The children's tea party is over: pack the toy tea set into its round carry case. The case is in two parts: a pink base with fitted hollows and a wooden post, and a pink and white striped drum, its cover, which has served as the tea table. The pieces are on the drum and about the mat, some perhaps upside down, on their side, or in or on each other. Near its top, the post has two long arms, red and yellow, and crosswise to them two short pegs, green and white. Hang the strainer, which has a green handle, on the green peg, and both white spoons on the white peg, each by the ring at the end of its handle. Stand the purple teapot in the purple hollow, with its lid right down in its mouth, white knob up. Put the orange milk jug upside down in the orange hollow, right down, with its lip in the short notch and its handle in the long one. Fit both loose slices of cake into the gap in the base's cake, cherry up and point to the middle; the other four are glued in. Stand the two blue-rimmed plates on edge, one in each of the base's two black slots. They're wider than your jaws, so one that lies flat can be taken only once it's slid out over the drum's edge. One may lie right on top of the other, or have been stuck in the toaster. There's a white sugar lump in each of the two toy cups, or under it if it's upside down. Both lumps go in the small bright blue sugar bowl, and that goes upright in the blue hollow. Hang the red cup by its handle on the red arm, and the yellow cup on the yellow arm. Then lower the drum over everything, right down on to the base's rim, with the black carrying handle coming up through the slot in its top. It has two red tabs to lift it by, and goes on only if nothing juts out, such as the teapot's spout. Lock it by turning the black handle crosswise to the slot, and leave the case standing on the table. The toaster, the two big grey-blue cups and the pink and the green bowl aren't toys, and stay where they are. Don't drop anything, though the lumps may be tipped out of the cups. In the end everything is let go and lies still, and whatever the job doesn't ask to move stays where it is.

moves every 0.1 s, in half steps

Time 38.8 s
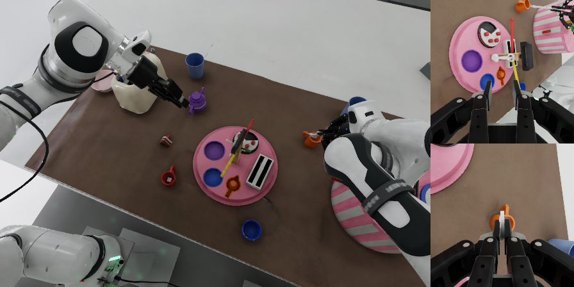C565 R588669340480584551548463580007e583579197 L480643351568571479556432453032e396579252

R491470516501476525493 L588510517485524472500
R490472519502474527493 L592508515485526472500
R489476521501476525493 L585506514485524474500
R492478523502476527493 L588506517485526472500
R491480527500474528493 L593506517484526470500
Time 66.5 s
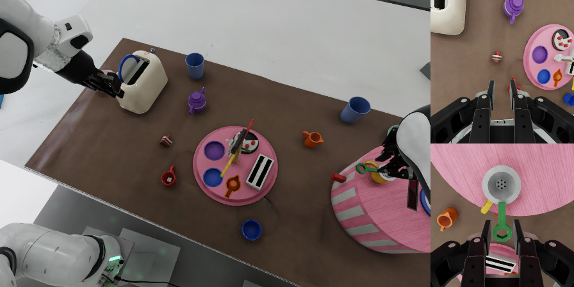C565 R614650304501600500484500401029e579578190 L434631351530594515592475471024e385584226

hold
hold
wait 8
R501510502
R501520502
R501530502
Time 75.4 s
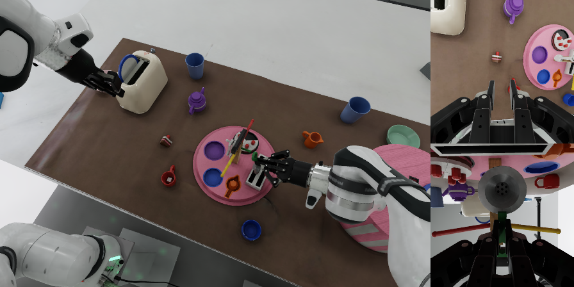C565 R536680321418537543453498412009e583581202 L434631352530594515592475471024e385584227

R497492525508506503491
R499492524508506503491
R498492522508506503491
R497494519505504502491
R499496513
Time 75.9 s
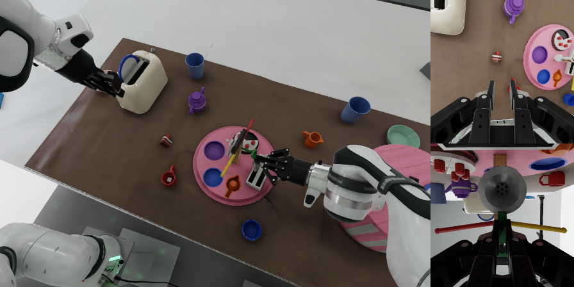C565 R535680323418535546451500413009e583581203 L434631352530594515592475471024e385584227

R501498508
R502498506
R504498500
hold
hold
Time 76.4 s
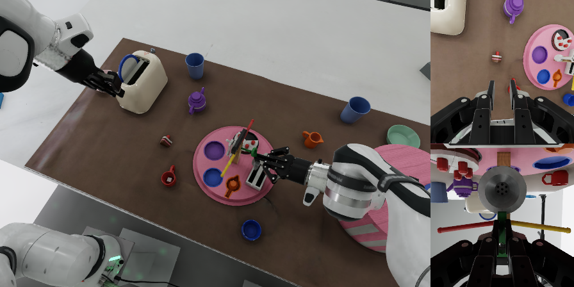C565 R535680324418534547450500413009e583581203 L434631352530594515592475471024e385584227

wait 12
R497500497
R494502496
R494502496
R493502498
R495502498
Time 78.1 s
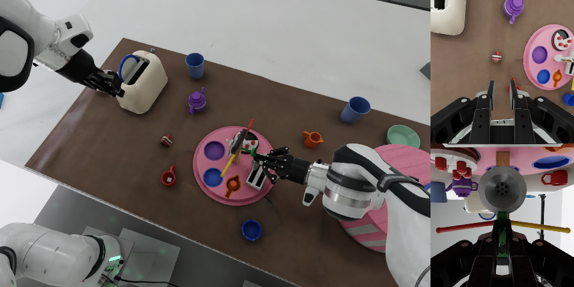C565 R535680324418534546451500413009e583581203 L434631352530594515592475471024e385584226

R494502500
R494504500
R494504502
R493504503
R493504505
R490506506
R487506510
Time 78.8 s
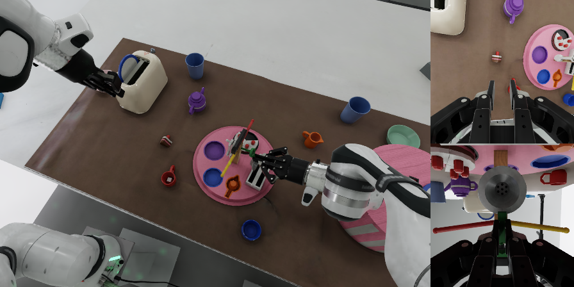C565 R534679324418534546451500413009e583581203 L434631352530594515592475471024e385584226

R484508513
R482510516
R481512518
R480514521
R480516521
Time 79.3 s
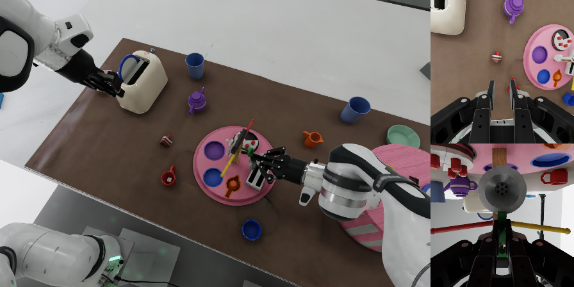C565 R532679324418534546451500413009e583581204 L434631352530594515592475471024e385584226

R478518520
R481518518
R483516517
R487514516
R489514515
